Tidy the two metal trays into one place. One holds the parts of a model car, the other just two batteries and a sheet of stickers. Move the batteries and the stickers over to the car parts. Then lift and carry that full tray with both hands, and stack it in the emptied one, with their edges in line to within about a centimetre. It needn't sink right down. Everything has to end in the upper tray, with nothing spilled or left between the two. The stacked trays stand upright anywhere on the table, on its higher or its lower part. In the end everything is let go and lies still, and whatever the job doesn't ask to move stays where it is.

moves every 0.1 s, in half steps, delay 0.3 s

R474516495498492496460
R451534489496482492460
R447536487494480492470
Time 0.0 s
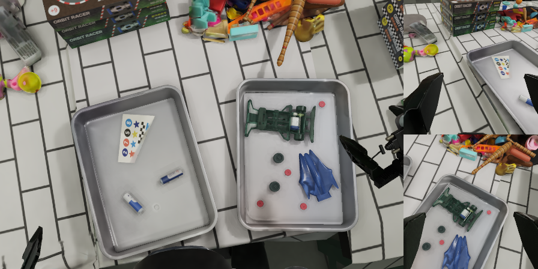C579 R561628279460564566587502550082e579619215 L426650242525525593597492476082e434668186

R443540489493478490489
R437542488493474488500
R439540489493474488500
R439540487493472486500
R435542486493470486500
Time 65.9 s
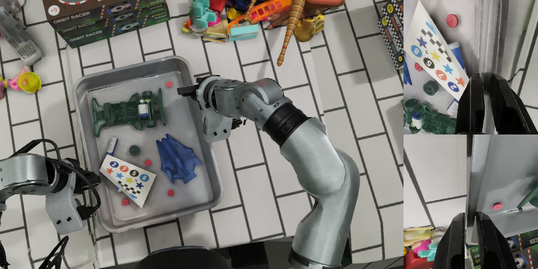C579 R496678304465587534407472475009e543621259 L451676259530596498407528475008e424627221

R486488505504498502492 L492502502
R488488505 L494500502
R490488503 L496500502
R492488504
R492488504
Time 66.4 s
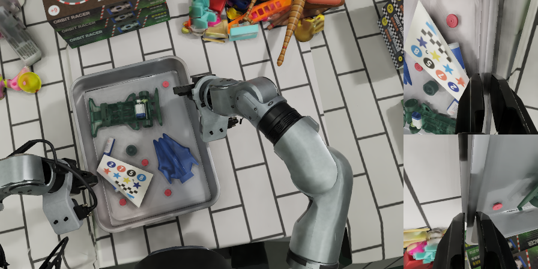C579 R494678304464587534407472474009e541621259 L450676259530596498408528474008e424627221

R492488504
R492488504
R494488504
R494490504
R496492502
R496494502
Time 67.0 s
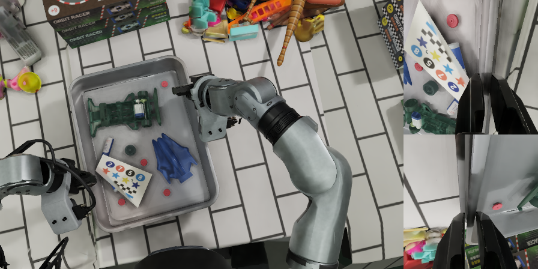C579 R494678305464587534407473474009e541621260 L449676259530595498408529474008e423627221

R496496500
R496496500
R496496500
R498500502 L500504500
R498504502 L500506500
R498508502 L500508502
R498512502 L500510502
R500514502 L500510502
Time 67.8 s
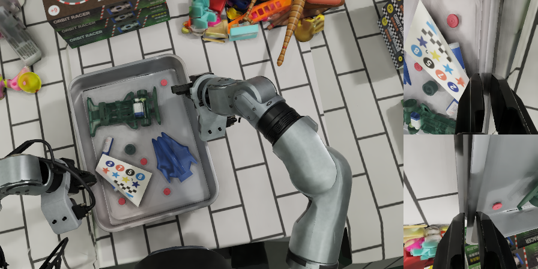C579 R493677305464587535408473473009e540621259 L449676259531595499408529473008e423627221

R500514500 L502510502
R502514500 L502510502
R502516500 L502510502500500502492
R502514500 L500508500
R502514500 L500508500
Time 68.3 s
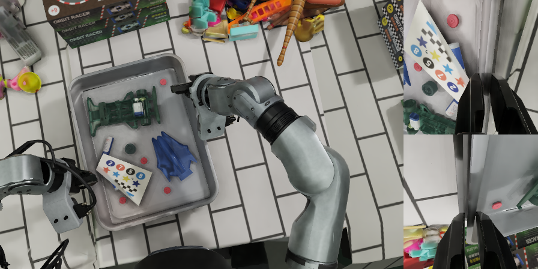C579 R493678306464586536408472473008e540622260 L449678260531595499409530472009e423628221

R502516498 L502508500
R502518498 L502510500
R502518498 L502510500
R504518498 L502510500
R504518498 L502510500
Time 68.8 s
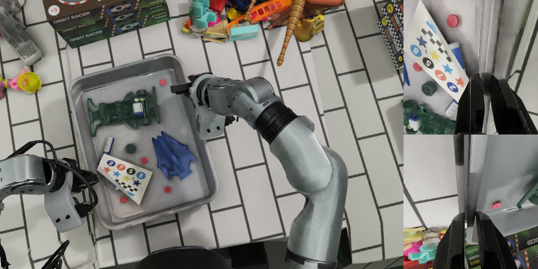C579 R492679306463586536408472473008e540623260 L449680260531595499409529471009e423628221

R504518498 L502510500
R502518496 L502510500
R502518496 L502508500
R502514496 L502504500
R502512496
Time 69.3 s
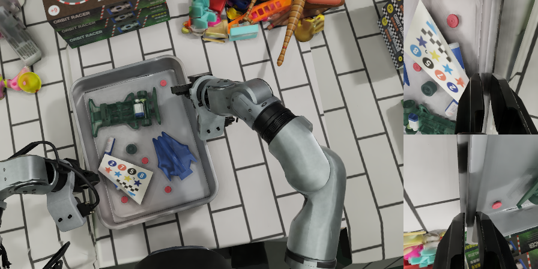C579 R493681306463586536408472473008e540624260 L449682260531595499409529471009e423629222

R504510496
R504510496
R504510496
R504510496
R502508496
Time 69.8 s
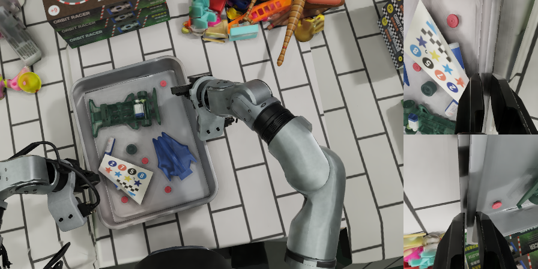C579 R492682306463586536408471473008e540624260 L449683260530595499409529471009e423629222

R502506496
R502506498
R502506498
R502504498
R504502498
hold
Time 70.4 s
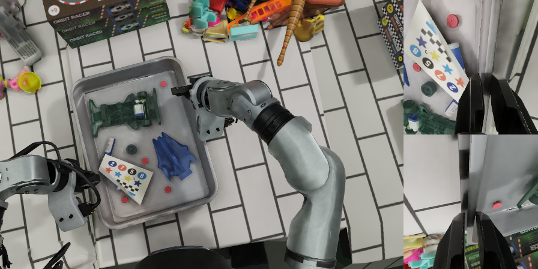C579 R492683306463586535408471473008e539624260 L449683260530596499408528471009e423629222

R502502500500498500520 L502500500502500498520
R502502500500498500520 L500500500502500498520
R502500502500500500515 L498500500502500500514
R508498508 L492504498
R506498508 L494504496
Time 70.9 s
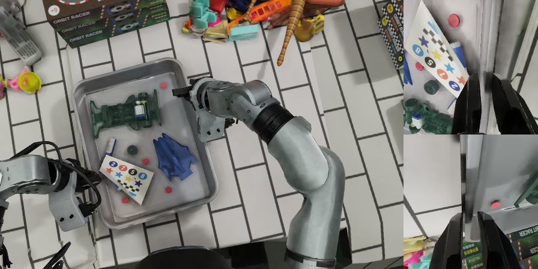C579 R492683305462586533409471472025e539625260 L450682260532595500409530473026e423629222

R504498504 L496502498
L498502498
R502488500 L496490498
R504478500 L496480498
R506462500 L496462496
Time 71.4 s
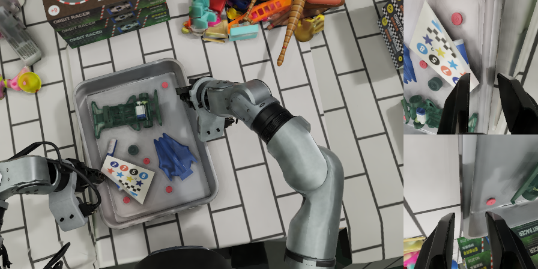C579 R492683306463586534408471473027e539624260 L450682260530595500408529473027e423629222

R506452500 L494452498
R504442500 L494444498
R506440500 L494440496
R502460498 L496462496
R500482498 L500482496
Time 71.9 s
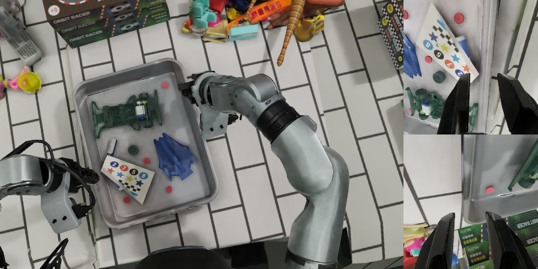C579 R494676306464586535408473472027e540621260 L448676260529596500408528473027e423627221

R498494498
R496496500
R496496500
R496496500
R496496498
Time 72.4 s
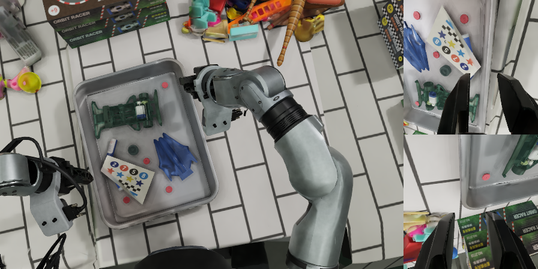C579 R495671306464587534408473472027e540618259 L447670259530596500408528473027e424626220

R496498498
hold
hold
hold
hold
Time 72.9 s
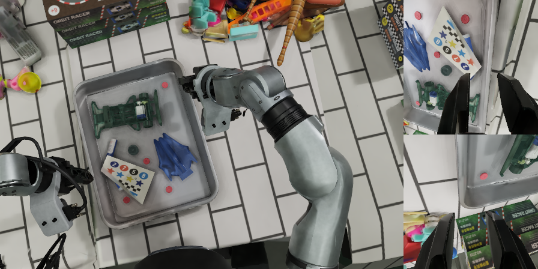C579 R494670306463587534408472472027e540618259 L448670259530595500408529473027e424626220

hold
hold
hold
hold
hold
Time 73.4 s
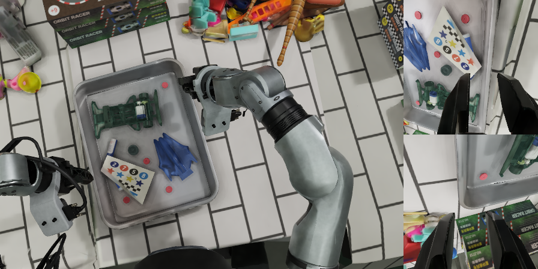C579 R494670306463586534408472473027e540618259 L448670259530595500408529473027e424626220

hold
hold
hold
hold
hold
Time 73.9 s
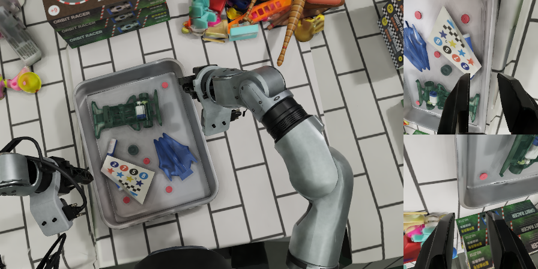C579 R494670306463586534408472473027e540618259 L448670259530595500408529473027e424626220

done
